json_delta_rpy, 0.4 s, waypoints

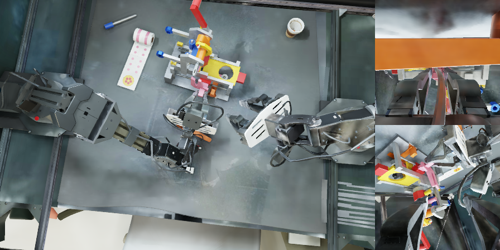R -11 -86 205, 30 58 -75, -70 67 24, 49. L 63 1 59, 96 -20 -17, 21 98 1, 16. Camera -196 22 919, 19 1 -98, 9 -100 1

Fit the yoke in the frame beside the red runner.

{"right": {"position": {"x": 0.0, "y": -0.2, "z": 0.1}, "rotation": {"roll": 0.1, "pitch": 0.0, "yaw": 0.0}, "grip": 0.84}, "left": {"position": {"x": 11.9, "y": 1.1, "z": 1.1}, "rotation": {"roll": -0.1, "pitch": 0.5, "yaw": 0.4}, "grip": 0.18}}
